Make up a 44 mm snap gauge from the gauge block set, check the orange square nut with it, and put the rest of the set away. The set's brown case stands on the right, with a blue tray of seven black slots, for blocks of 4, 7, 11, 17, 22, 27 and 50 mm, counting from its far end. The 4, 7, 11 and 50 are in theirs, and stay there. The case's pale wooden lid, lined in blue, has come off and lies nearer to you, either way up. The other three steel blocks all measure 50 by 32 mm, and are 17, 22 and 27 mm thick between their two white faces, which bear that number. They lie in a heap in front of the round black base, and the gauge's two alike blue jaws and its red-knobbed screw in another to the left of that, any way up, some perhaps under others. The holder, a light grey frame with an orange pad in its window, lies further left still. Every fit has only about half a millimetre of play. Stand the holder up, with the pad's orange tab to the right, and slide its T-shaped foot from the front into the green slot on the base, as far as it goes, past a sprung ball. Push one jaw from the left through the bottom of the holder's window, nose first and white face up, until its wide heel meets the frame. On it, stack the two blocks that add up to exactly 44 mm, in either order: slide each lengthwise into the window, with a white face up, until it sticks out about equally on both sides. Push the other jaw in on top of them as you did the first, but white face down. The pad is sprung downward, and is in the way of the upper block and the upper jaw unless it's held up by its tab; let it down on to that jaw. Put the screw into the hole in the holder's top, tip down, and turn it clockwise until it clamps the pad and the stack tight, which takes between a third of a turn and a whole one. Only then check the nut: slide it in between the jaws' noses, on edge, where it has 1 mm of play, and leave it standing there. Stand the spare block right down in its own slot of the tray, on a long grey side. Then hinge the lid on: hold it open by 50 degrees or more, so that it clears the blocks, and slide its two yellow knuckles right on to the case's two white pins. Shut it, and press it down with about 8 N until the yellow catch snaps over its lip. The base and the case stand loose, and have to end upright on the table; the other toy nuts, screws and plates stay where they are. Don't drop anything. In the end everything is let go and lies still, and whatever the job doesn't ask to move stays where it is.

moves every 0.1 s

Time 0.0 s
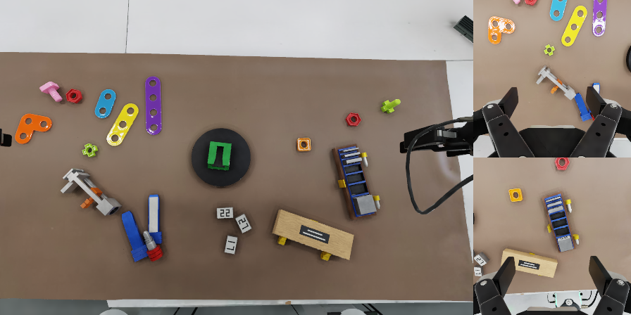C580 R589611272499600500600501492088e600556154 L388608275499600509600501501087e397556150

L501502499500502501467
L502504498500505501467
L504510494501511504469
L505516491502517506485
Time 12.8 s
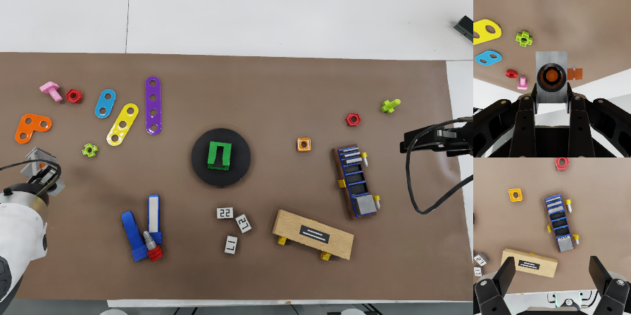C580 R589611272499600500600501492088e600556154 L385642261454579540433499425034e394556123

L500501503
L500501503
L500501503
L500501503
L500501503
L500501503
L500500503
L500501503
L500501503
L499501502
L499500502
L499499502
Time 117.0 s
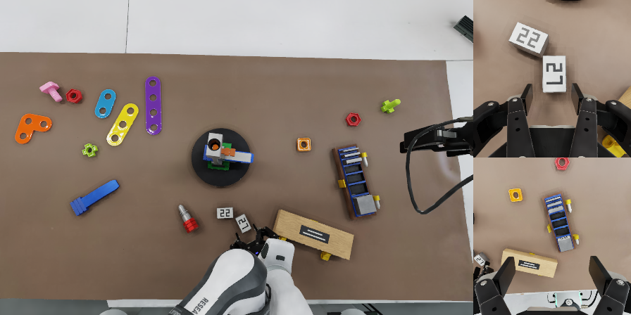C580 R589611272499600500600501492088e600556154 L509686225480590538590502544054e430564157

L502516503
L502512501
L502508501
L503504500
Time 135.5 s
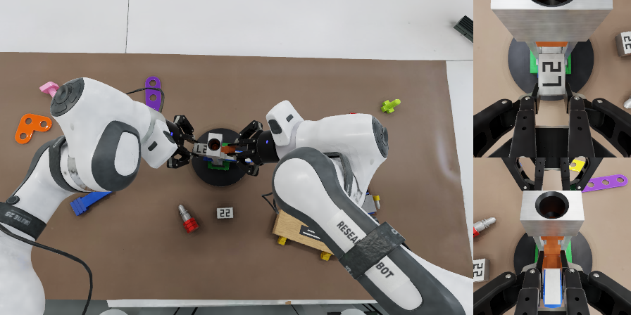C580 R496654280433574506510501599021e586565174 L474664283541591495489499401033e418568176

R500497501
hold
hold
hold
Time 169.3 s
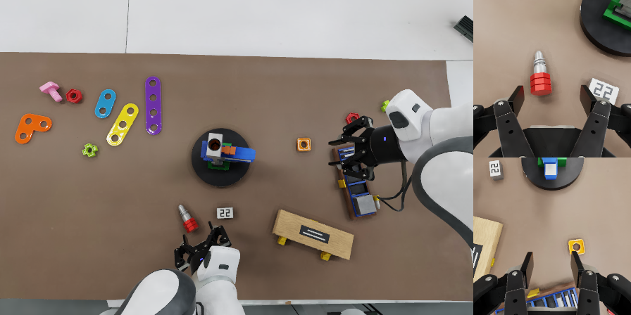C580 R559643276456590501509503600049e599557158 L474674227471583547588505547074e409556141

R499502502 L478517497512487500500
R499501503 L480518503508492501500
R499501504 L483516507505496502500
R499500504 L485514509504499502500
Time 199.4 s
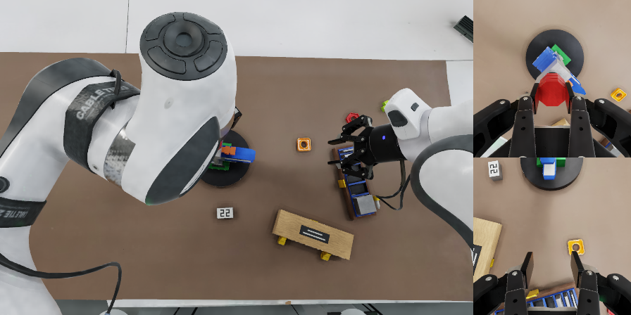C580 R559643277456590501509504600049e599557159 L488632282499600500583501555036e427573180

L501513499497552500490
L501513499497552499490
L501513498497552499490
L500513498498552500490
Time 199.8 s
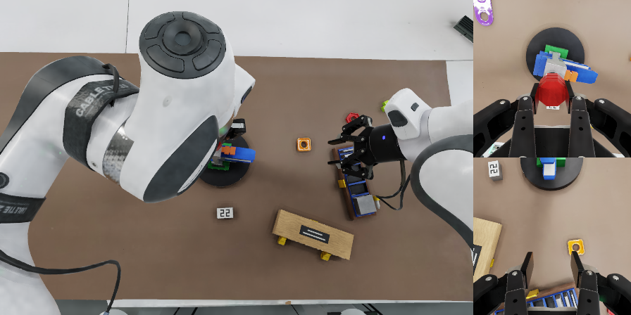C580 R559643277456590501509504600049e599557159 L488632282499600500600501505036e426573181

L500513498498552500490
L500513498498552500490
L500513498498552500490
L499513498498553500490
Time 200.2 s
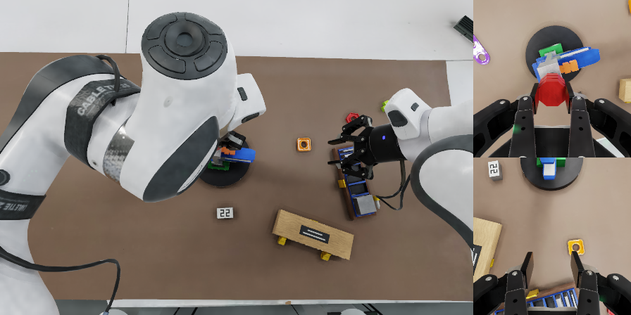C580 R559643277456590501509504600049e599557159 L488632282499600500588501453036e425574181

L499513498498553500490
L499513498498553500490
L499513498498552500490
L498513498498552500490
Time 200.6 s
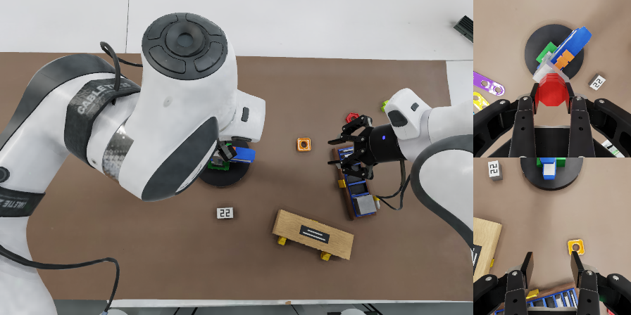C580 R559643277456590501509504600049e599557159 L489633282499600500553500415037e424574182

L498514498498553500490
L500500500500500500490
L500500500500500500461
L500500500500494500461
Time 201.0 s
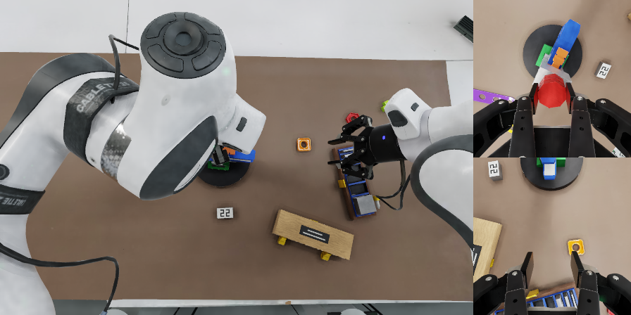C580 R559643277456590501509504600049e599557159 L489633282500600499533499406038e423574182

L500500500500495500461
L499500500500497500490
L498510499499489501490
L496519499498480502490
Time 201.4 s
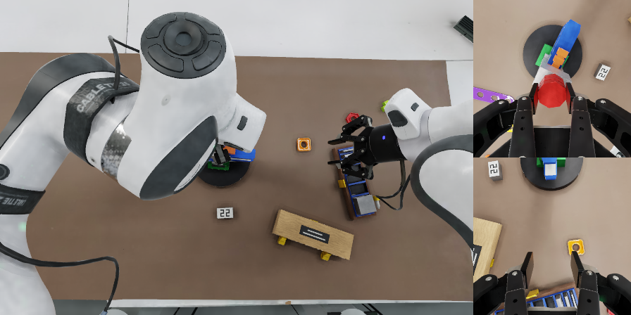C580 R559643277456590501509504600049e599557159 L489633282500600499538499408038e423574182

L496519499498471503490
L496518498498465503490
L495518498498462503490
L496517498498460503490
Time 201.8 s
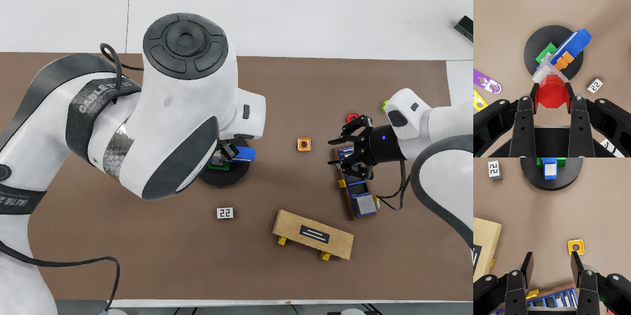C580 R559643277456590501509504600049e599557159 L489633282500600500566500425036e424574182

L495517498498462502490
L496517497497466502490
L496517497497477501490
L496517497496486500490
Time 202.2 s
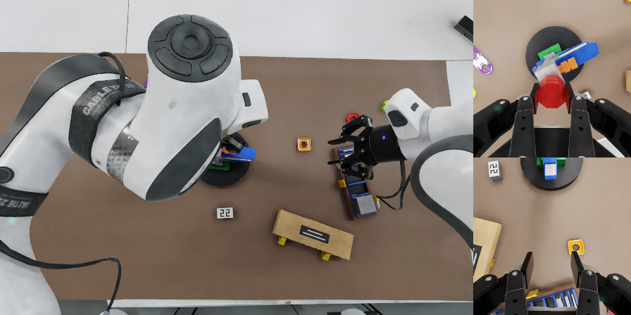C580 R559643277456590501509504600049e599557159 L489633282498600501585502448036e424574182

L496517497496493500490
L496517497496496500490
L496517497496497500490
L496517497496497500490
L496517497496497500490
L496517497496497500490
L496517497496513500490
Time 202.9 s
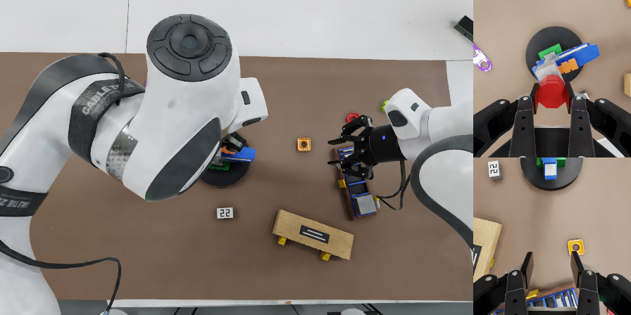C580 R559643277456590501509504600049e599557159 L489633282499600500586502450036e424574182

L497517497496528500490
L496518497496541500490
L496518497496547500490
L496518497496550500490
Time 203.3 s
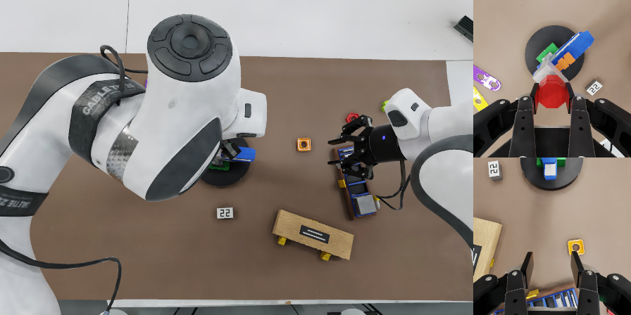C580 R559643277456590501509504600049e599557159 L489633282499600500561501421036e424574182

L495518497496552500490
L495518497497553500490
L500500500500500500490
L500500500500500500461
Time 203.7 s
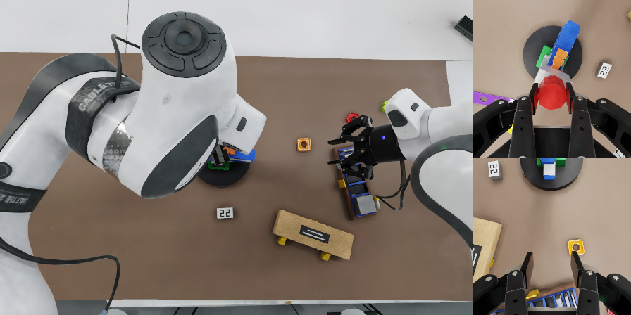C580 R559643277456590501509504600049e599557159 L489633282500600499531499405038e423574183

L500500500500494500461
L500500500500495500461
L499500500500497500490
hold
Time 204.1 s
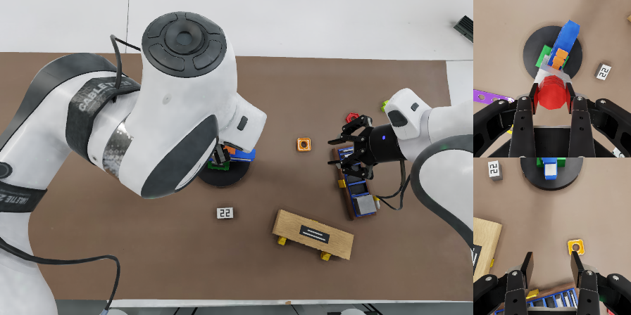C580 R559643277456590501509504600049e599557159 L489633282500600499534499406038e423574183

hold
L499499500
L499498500
L499495500
L499493500501499500490
L499490500
L499487500502499500490
L499486500
L499486500
L499486500
L499486500
L499486500
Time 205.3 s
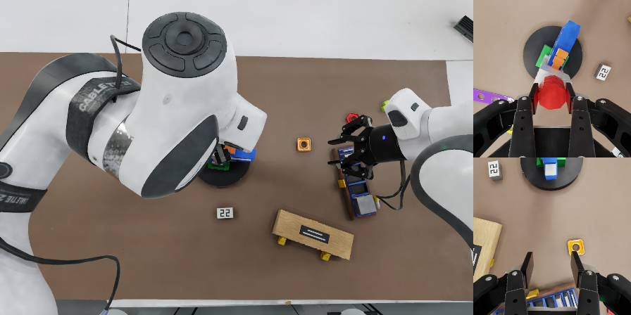C580 R559643277456590501509504600049e599557159 L490633282500600499535499406038e423574183

L499486500
L499486500
L499486501
L499486501
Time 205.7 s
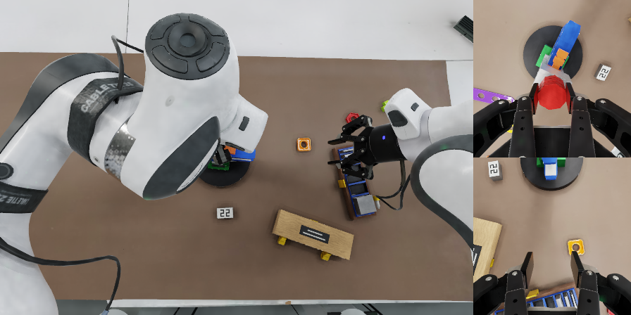C580 R559643277456590501509504600049e599557159 L490633282500600500535500406038e423574183

L499486501
L499487501
L499487501
R500504502500500499516 L499491501501499499528
R500508504500499499516 L499495500501498500528
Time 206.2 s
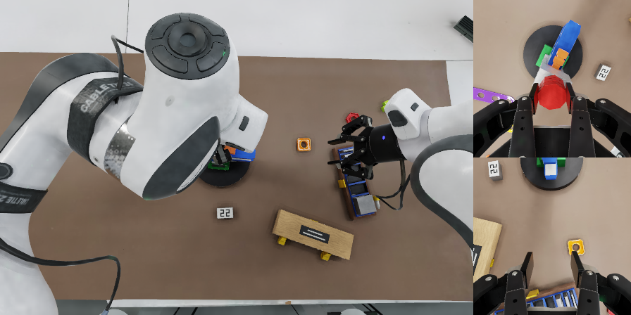C580 R559644277456590501509504600055e599557160 L490632282500600500536500407041e423574183

R501519510501498499516 L499497500500498500528
R502529516501497499500 L498504498499499501522
R502544523502495499500 L497519495497500502510
R502554529501494499500 L498530496496501503500
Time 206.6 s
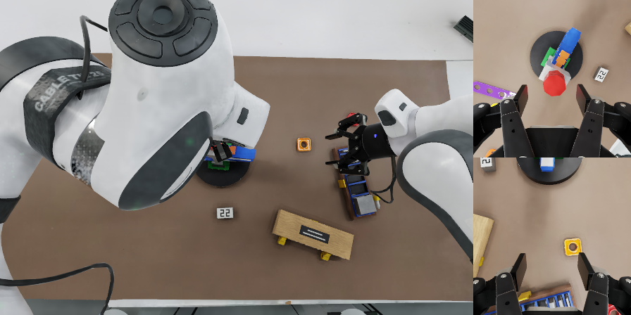C580 R559652280457590500505502600065e599559165 L490623283502600504539503408066e423573182

R500562532501494500500 L499528496495501503500
R498565534501494500500 L499522496495501503500
R497559530501495500500 L495515495495501503500
R496552526502495500500 L492511496496502502500
